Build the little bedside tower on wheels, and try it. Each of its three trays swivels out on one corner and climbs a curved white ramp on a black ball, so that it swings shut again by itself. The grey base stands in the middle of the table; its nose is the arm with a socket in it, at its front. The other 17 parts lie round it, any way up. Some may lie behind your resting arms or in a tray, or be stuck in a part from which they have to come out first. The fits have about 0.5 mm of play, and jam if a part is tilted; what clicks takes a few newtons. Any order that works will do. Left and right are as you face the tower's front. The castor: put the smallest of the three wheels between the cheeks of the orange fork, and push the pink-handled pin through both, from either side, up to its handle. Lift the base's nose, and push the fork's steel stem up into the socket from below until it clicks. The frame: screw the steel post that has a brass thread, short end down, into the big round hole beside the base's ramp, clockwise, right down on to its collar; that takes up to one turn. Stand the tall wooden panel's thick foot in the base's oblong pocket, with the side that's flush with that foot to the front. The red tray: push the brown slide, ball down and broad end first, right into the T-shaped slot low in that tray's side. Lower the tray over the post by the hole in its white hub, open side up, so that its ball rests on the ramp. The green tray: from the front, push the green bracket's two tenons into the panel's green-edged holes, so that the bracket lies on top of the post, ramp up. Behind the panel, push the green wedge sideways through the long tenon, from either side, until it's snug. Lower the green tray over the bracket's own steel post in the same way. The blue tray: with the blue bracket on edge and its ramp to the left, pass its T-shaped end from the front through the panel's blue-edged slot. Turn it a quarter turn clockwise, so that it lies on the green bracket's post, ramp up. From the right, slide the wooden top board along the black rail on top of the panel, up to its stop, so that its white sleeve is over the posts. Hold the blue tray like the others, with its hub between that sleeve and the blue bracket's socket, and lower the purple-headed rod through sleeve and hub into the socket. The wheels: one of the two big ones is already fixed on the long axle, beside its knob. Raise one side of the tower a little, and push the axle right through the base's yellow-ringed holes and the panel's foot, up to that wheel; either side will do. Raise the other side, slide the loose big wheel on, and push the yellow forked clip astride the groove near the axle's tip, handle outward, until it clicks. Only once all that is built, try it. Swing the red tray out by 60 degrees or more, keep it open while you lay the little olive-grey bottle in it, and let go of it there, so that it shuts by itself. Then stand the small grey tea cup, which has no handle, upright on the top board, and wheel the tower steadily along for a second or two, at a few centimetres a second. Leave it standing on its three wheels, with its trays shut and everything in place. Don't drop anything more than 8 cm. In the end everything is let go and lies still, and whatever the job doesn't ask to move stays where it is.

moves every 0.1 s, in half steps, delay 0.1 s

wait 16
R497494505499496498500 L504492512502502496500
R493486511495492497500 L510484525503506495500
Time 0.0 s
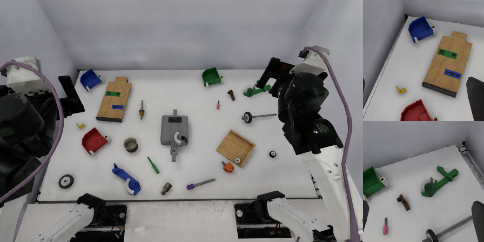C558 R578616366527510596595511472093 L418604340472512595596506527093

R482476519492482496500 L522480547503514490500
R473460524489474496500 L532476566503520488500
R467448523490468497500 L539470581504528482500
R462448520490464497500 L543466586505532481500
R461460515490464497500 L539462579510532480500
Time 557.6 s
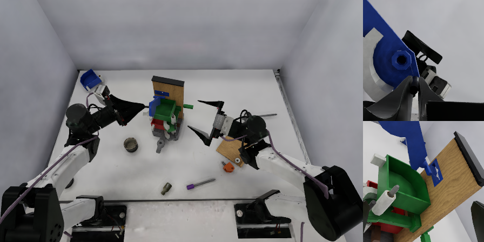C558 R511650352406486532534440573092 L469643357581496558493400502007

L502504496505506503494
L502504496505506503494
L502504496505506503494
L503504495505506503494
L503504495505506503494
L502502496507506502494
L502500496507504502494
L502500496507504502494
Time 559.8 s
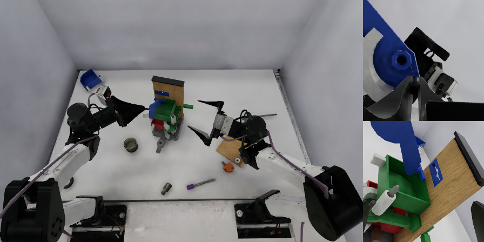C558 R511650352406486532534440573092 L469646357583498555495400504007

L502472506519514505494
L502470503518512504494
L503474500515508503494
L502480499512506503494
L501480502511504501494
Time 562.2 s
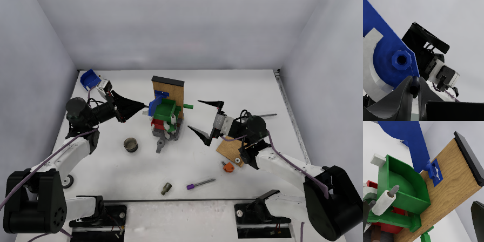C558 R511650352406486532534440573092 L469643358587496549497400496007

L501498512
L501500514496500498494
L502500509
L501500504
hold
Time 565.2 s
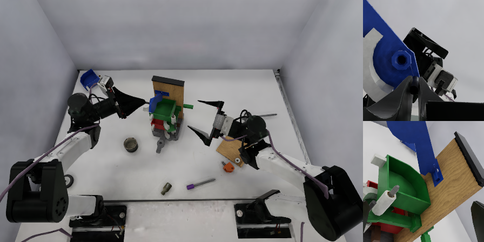C558 R511650352406486532534440573092 L469643362587496548497400497007

L505502503499490498494
L504506502502490499494
L498508501502494499494
L494510502502498499494
L492508503499500498494
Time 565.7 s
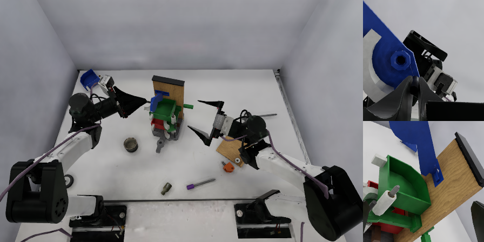C558 R511650352406486532534440573092 L470643363587495549496400496007

L494506505494502499494
L498506504493500501494
L500506503490496500494
L500506503493496501494
L498508501493496501494
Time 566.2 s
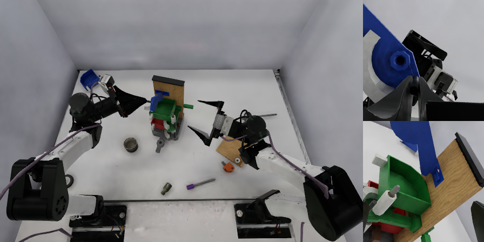C558 R511650352406486532534440573092 L470642363587494549496400495007

L497508502493496501494
L497508502493494501494
L497508502493496501494
L497508502493496501494
L495508504493494501494
L497508502493496501494
L497508502493496501494
L497508502493496501494
L497508502493496501494
L497508502493496501494
L497508502493496501494
L498508501493496501494
L498508501494496499494
L498508501494498499494
L498510501
L498508501
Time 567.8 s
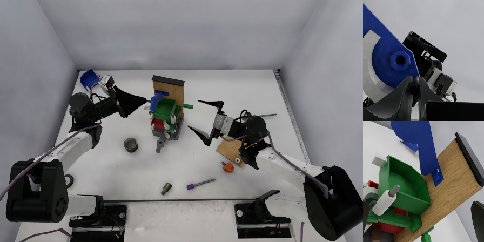C558 R511650352406486532534440573092 L470642363587494550496400496007

L497510502
L494510502
L494510502
L494510502
L494510502
L494510502
L496510501
L496508501
L496508501
L496510501
L496508501
L496510501
L496510501
L496508501
L496510501
L494508502
L492508503
L492508503
L494508502
L494508502
L492508503
L494508502
L494508502
L494508502
L494508502
L494508502
L494508502
L494508502
L496508501
L498508501
L500508500
L500508500
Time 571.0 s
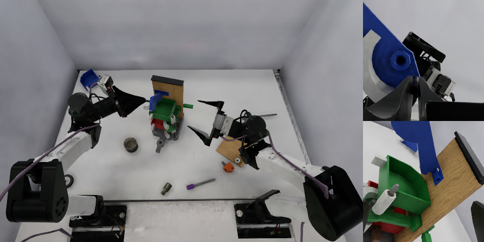C558 R511650352406486532534440573093 L469642363586495550496400497007

L500508500
L500508500
L500508500
L500508500
L500508500
L500508500
L498506491
L496504485
L495502481
L498498481
L498494478
L499490476
L499486473
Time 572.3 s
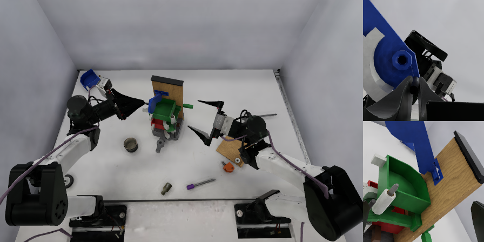C558 R511650352406486532534440573093 L468644362586496551496400499007

L500482472507504499494
L506470472513506500494
L509466475517506499494
L510464477517506499494
L511464479518506501494
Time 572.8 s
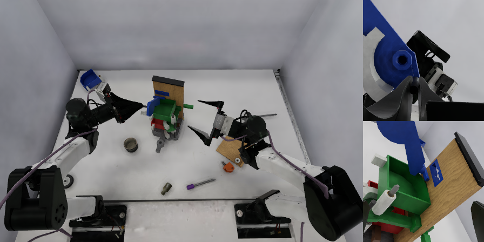C558 R511650352406486532534440573093 L467647361585499553496400505007

L510462480518506501494
L510460480518506501494
L510460480518508501494
L510460480518508501494
L510460480520508500494
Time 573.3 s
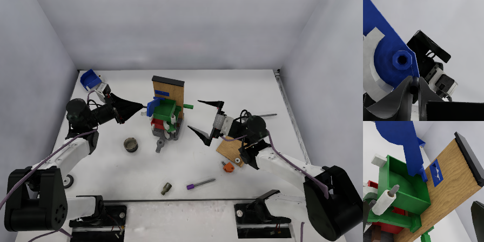C558 R511650352406486532534440573093 L466647360585499553496400506007

L511458479520508500494
L512458480520508500494
L512458480521508501494
L511458479521508501494
L500500500500500500494
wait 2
L503492498
L502494499
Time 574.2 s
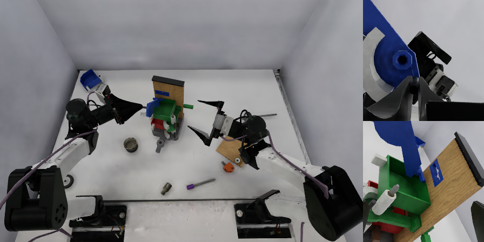C558 R511650352406486532534440573093 L466648361584500554496400508007

L502498499500500500494
L500500500
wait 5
L503492495504502502494
L507486492508504504494
L510478487511506504494
L513470484515508506494
L516466485517510505494
L517462486517510505494
L518464494517510505494
L519464498515510503494
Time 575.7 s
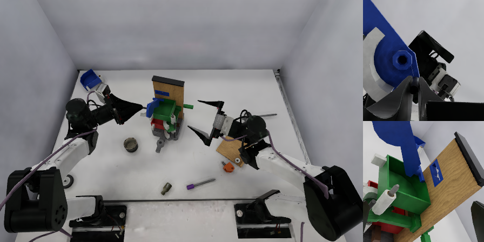C558 R511650352406486532534440573093 L466648360585501553497400507007

L519464498515510503494
L518464496517510502494
L516464495517510502494
L515464493517508502494
L515464493517508502494
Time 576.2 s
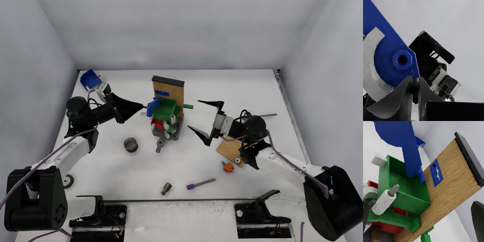C558 R511650352406486532534440573093 L467648361585502553498400507007

L515464493517508502494
L515464493517508502494
L515464493517508502494
L511466494517508502494
L508474494514506502494
L505484493510504500494
L507492492506504498494
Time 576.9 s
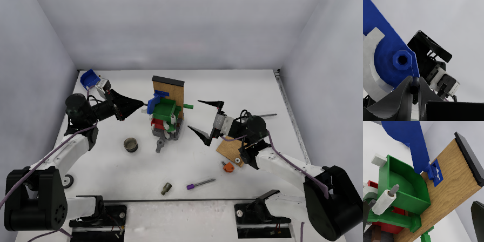C558 R511650352406486532534440573093 L467645361586500552499400502007

L505492491504504499494
L504492492504504499494
L504492492
L504492492
L504492492
L504492492
L504492492
L504492492
L504492492
L502492493
L503494495
L502494496
L500496497
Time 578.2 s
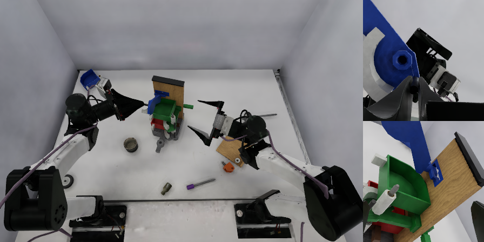C558 R511650352406486532534440573093 L468644361586500551499400500007

L500496497
L499496498
hold
L499496498
hold
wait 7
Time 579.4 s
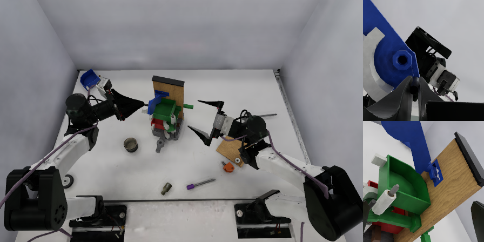C558 R511650352406486532534440573093 L468644361587499550499400500007

hold
L503496500
L506496501
L507494502
L508494504
L505494506
L503496508
L501500507
L501502507
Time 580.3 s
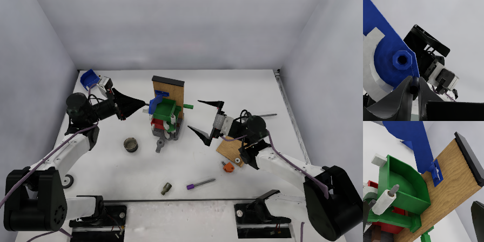C558 R511650352406486532534440573093 L469643360587499549499400499007

L501502507
L501502507
L501502507
L501502507
L501502507
L499502506
L499504506
L498504507
L499504506
L498504504
L498506504
L498506504
L498506504
L498506504
L498506504
L498506504
L499508506
L498510507
L499510506
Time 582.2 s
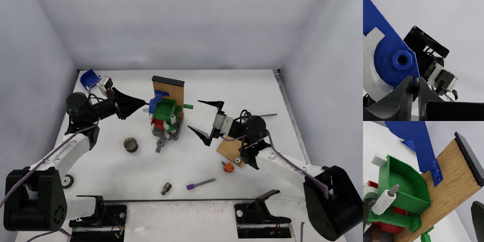C558 R511650352406486532534440573093 L469642361587498549499400498007

L498510504
L500508503
L498506501
L500506503
L498506501
L498506501
L498504501
L498504501
L501504502
L501504502
L498504501
L498504501
L500504500
hold
L500504500
L500504500
L498504501
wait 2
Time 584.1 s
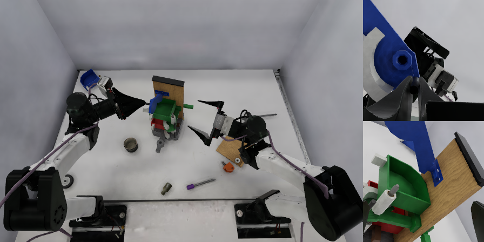C558 R511650352406486532534440573093 L469643361587499550499400499007

hold
hold
hold
hold
hold
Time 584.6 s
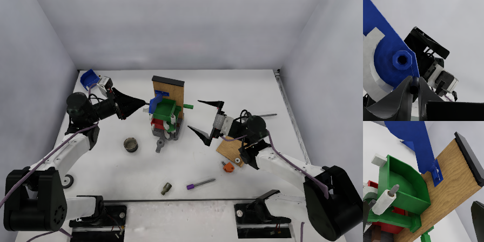C558 R511650352406486532534440573093 L469643361587499550499400499007

hold
hold
hold
hold
hold
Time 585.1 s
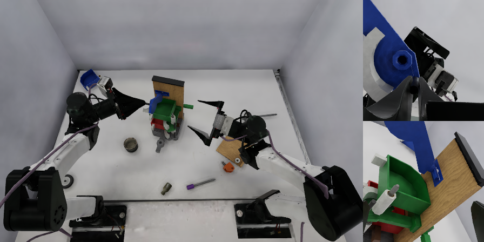C558 R511650352406486532534440573093 L469643361587499550499400499007

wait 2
L496500501502500499494
L490500503503502498494
L497502505502500499494
L504504505
L503510498500500500494
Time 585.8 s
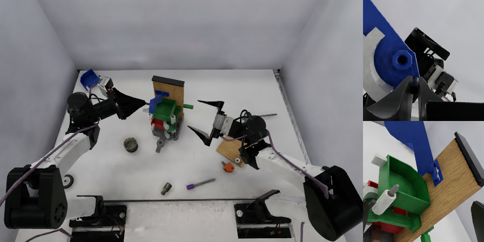C558 R511650352406486532534440573093 L469643361587499550498400501007

L503520495498500497494
L493520495
L489522496
L489518496499500496494
L489512496
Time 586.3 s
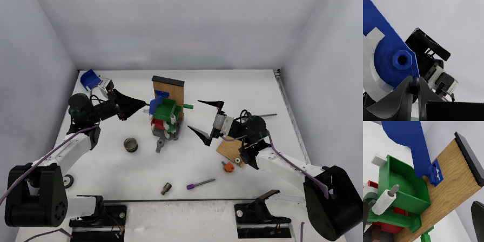C558 R511650352406486532534440573093 L469645362587499550497400503007

L490500500
L490488503504502499494
L497480500510502500494
L505472496514500502494
L506476495514500504494
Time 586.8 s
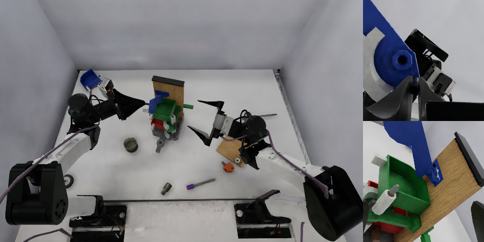C558 R511650352406486532534440573093 L469645362587498550496400503007

L508478497514500504494
L505480496514500504494
L506484495515500506494
L506492501512500506494
L504498505508500507494
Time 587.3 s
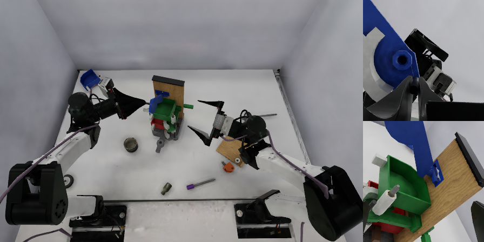C558 R511650352406486532534440573093 L469644362587499549497400503007

L497494505508500504494
L491490505510500503494
L491490505510500500494
L494488505510500500494
L495498504507498499494
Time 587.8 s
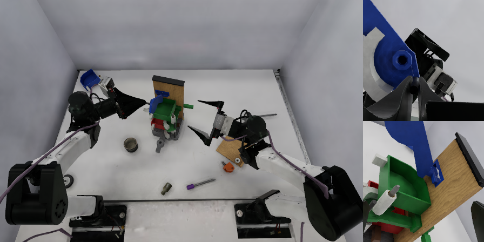C558 R511650352406486532534440573093 L469644362587499549498400503007

L494506502504498499494
L493512501502498499494
L494512499
L494514499504498502494
L494514499507498502494
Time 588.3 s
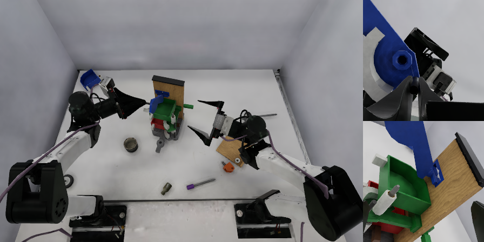C558 R511650352406486532534440573093 L470644362588499548497400504007

L494514499507498502494
L494514499507498502494
L498504504507496502494
L501492507510496503494
L501492507507496502494
L501492507507496502494
L501492507507496502494
L501492507507496502494
L501492507507496502494
L501492507507496502494
L499492508507496502494
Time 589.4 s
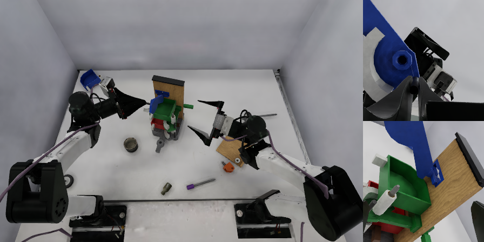C558 R511650352406486532534440573093 L470645362588499548497400503007

L499492508507496502494
L496492508506496501494
L496492508506496501494
L496492508504496499494
L498492507
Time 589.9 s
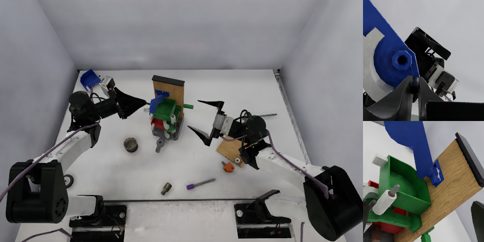C558 R511650352406486532534440573093 L470645362588499548498400502007

L498492507
L491482515510492500494
L483472521514488499494
L484464512517490499494
L484460502518494501494
L486466501514494499494
L484470500510496500494
L486474498510496500494
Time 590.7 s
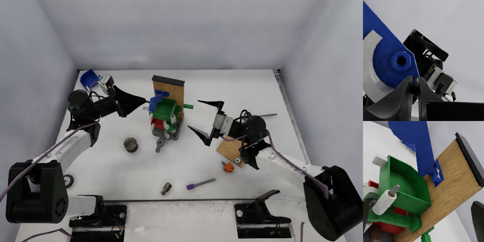C558 R511650352406486532534440573093 L469643363587498549498400500007

L486476498510496500494
L490484497506498501494
L492490496503498500494
L493496498
L495502497500500500494
L495506497497500500494
L495506497
L495506497
L495506497
L495506497
L495506497
L495506497
L498506497
L498506497
L499506496
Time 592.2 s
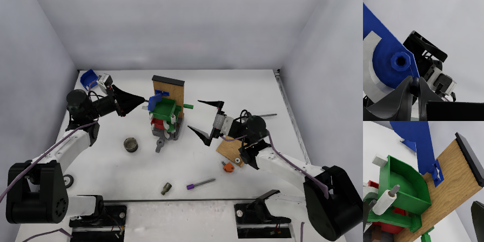C558 R511650352406486532534440573093 L469642364587498549498400499007

L499506496
L499506496
L499506496
L499506496
L500504497
L503502498
L506496498
L506494498
L507494499500502500494
L507492499
L507492499
L507492499
L507492499
L507492499
L507492499
L507492499
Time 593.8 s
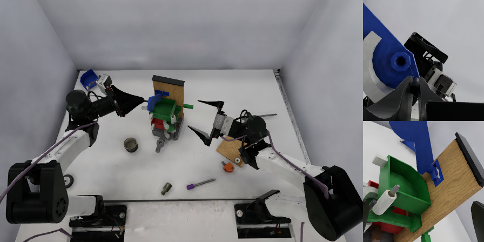C558 R511650352406486532534440573093 L468643364587498550498400500007

L504490499
L504490499
L504492499
L503492498
L503492498
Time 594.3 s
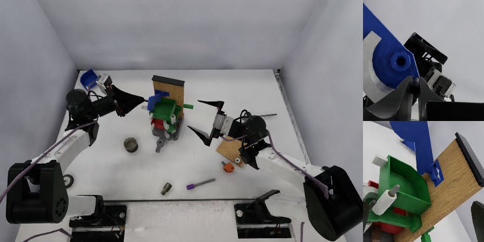C558 R511650352406486532534440573093 L468643364587499550498400501007

L503492498
L502492499
L502492499
L502492499
L502492499
L502492499
L502494499
L502494499
L499504488502500499494
L495514478497502500494
L494516477
L501524482499500498494
L507534489498500497494
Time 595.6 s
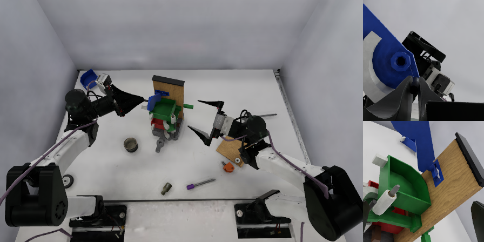C558 R511650352406486532534440573093 L468641363587498550498400499007

L508538491499500496494
L505534491503500495494
L504534492503500495494
L503532490502500493494
L502528493
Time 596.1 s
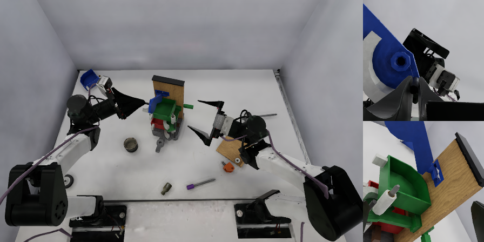C558 R511650352406486532534440573093 L469643361587494550497400493007

L501526494
L497512500498498497494
L494502502497498500494
L494506502
L496506501
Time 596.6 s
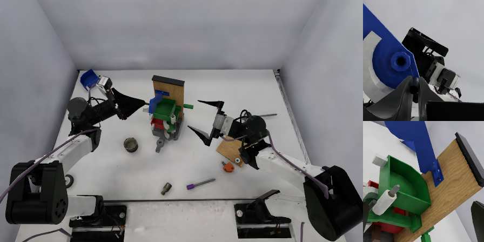C558 R511650352406486532534440573093 L469643361587492549496401490007

L497506500
L497506500
L497506500
L497506500
L497504500
L497506500
L497504500
L497504500
L497506500
L497504500
L497506500
L497504500
L497504500
L497506500
L497506500
L497506500
L496506498
L496510498
L496510498
L496510498
L496508498
L497504500
L497504500
L497506500
L497504500
L497504500
L497504500
L497504500
L497504500
L497504500
L497504500
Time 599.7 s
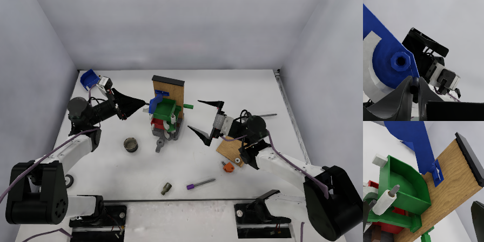C558 R511650352406486532534440573093 L469643361587492550496400491007

L497502500
L497502500
hold
hold
hold
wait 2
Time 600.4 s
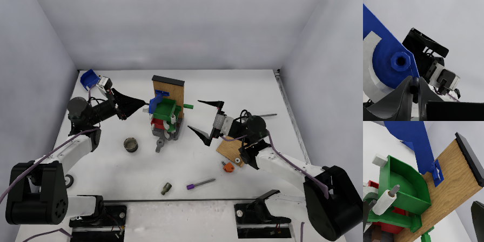C558 R511650352406486532534440573093 L469643361586492550496400491007

hold
hold
hold
hold
hold
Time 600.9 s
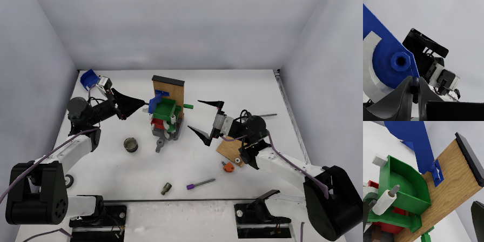C558 R511650352406486532534440573093 L469643361586492550496400491007

L500504497
L500504497
L500504497
L500508497
L500508497
L500506497
hold
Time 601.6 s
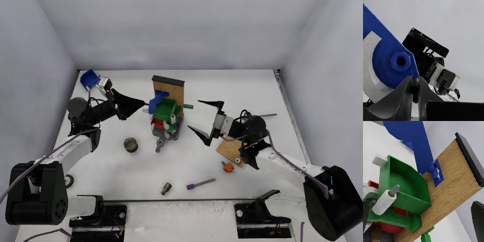C558 R511650352406486532534440573093 L469643361586493550496400492007

L500500500
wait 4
L501500502
L500500503
L501500504
L501500507
L501500507
L501500507
L501500507
L501500507
L501500507
L501500504
L501496504
L500492503
L501492502
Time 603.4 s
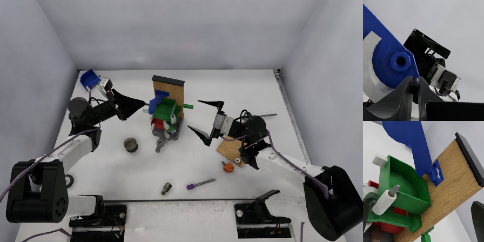C558 R511650352406486532534440573093 L469644361586493550496400493007

L501492502
L501494502
L501494502
L501494502
L501494502
L501494502
L500494500
L500496500
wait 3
L500496500
L500496500
L500496500
L500496500
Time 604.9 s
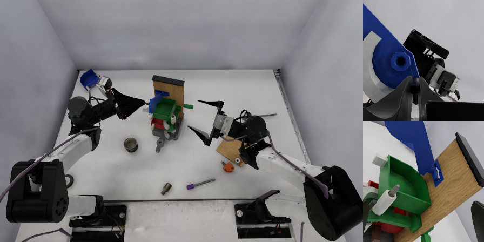C558 R511650352406486532534440573093 L469643362586493550496400492007

L501496502
L500496503
hold
L500500503
L501500504
L501500504
L501500504
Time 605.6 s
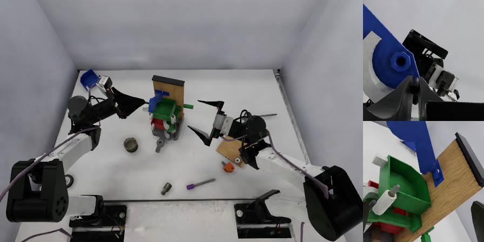C558 R511650352406486532534440573093 L469643362587492550496400492007

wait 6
L500500503
L501500504
L501500504
L501500504
L501500504
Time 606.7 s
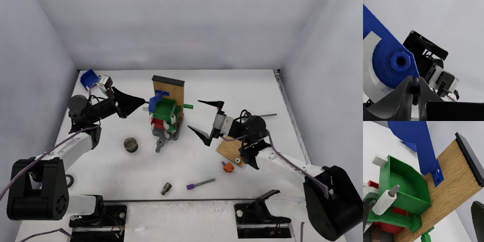C558 R511650352406486532534440573093 L469643363587493549496400492007

L501498504
L501500504
L501500504
L499500506
L499500506
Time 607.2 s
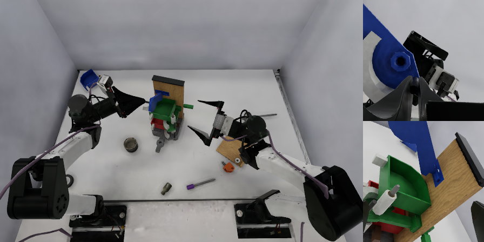C558 R511650352406486532534440573093 L469643363587493549496400493007

L499500506
L500500503
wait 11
L501500504503498500494
L501500504502498503494
L501500504
L498500507502498499494
L498500507
L496500508499498496494
